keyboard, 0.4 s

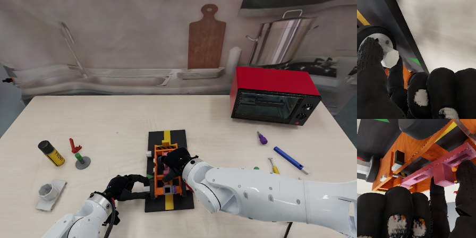R -65 622 320, -62 76 -19, 23 -6 -97, 24, tips -5 -136 193, 2 -173 187, -4 -127 90, 6 -125 86, 10 -127 69. L -124 654 278, 87 48 -2, -12 25 96, 17, tips -18 144 188, -17 165 178, -11 134 94, -1 132 79, 10 126 67. Camera 699, -1 73 68, 100 2 0

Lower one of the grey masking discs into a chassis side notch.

R> d10 r19 w4 l1 z4 L> x17
